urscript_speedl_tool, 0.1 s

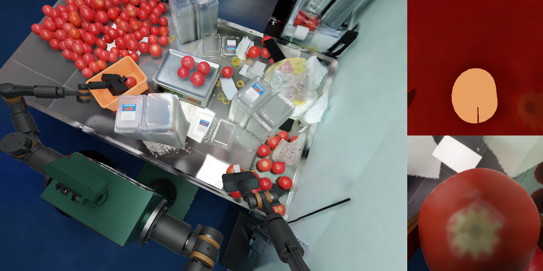R 139 938 70, -5 91 42, 99 0 12, 67. L -466 1059 624, 56 70 44, 62 0 -79, 72. Camera 1080, -1 96 26, 100 1 0

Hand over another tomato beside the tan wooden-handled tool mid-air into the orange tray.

speedl(in_tool([0.018, -0.002, -0.010, 0.06, 0.05, -0.01]), a=5) # right
rq_move(23) # right
speedl(in_tool([0.000, 0.000, 0.000, 0.00, 0.00, 0.00]), a=5) # left
rq_move(0) # left
